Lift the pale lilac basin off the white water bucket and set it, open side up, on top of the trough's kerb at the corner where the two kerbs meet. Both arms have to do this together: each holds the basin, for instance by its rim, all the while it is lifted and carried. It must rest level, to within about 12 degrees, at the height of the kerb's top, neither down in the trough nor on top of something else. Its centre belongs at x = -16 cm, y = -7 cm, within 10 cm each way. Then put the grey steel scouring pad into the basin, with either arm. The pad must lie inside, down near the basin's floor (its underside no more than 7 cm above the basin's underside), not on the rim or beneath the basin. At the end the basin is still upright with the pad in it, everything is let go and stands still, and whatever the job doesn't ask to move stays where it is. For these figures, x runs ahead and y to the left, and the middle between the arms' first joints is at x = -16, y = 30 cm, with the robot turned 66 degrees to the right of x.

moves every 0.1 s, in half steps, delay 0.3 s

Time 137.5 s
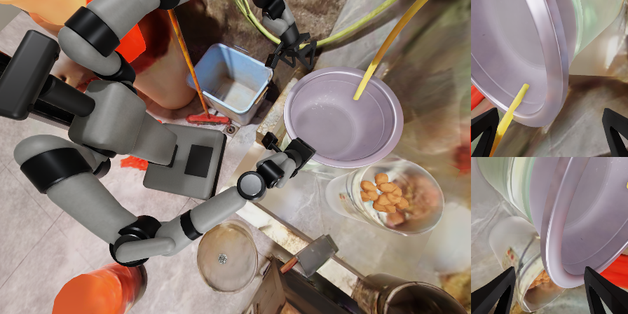C575 R538634282555577531551439561060e431592225 L546631364552577464459560569088e440571387

R504494500
R503494499
hold
hold
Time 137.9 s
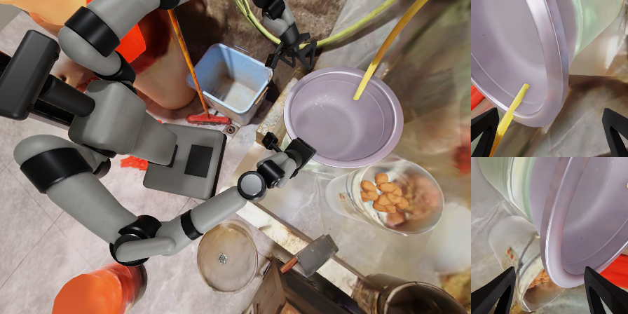C575 R539634282555577531551439561060e431592225 L546631364552577464459560569088e440571387

R501498503
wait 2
R506506505501500498521 L506510496
R514514508501500498521 L510520492499498497500
R518522513502500501512 L514526489
R516526514 L514530484
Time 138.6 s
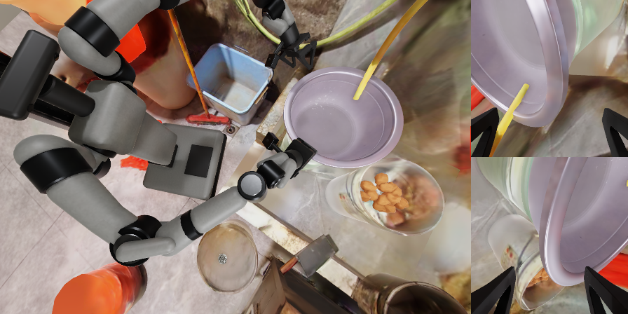C575 R539634281556577531550439561064e432592226 L546631364552577464459560569088e440572387

R516528514 L514532480
R516526514 L517530488
R516524514 L517526488
R512522512 L515522487499500497500
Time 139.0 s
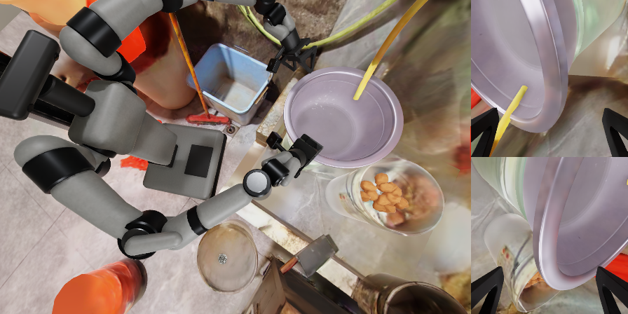C575 R543636283557576531550438561080e434594228 L548636363553577464458560568088e442573387

R510520511502500501472 L513520486499500497463
R511520509502500501472 L514518489501500498463
R511520509500500500485 L514516489500500500478
R508520510 L512516488
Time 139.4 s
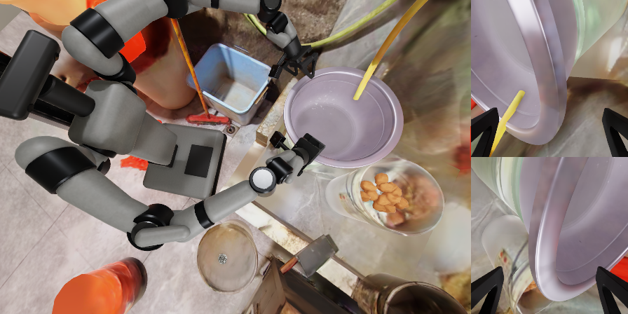C575 R546640285557576531550438561074e437596232 L550640361553577464459561568081e445576385

R507518510 L509516489
R507516508 L509516491
R506514505 L509514491
R506514507 L507512490
